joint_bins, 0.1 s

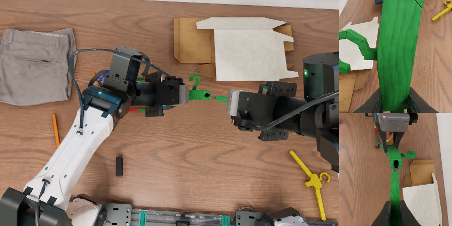R joints 20 75 100 -78 -23 -68, 243 -93 380, 40 54 -74, 89 -5 45, 10. L joints -18 83 63 -31 47 57, 304 25 236, 20 -82 -54, -97 -8 -24, 21. Camera 48 39 921, 29 2 -96, 6 -100 0

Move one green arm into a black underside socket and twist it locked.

134 113 108 146 137 139 0 128 128 128 128 128 128 18
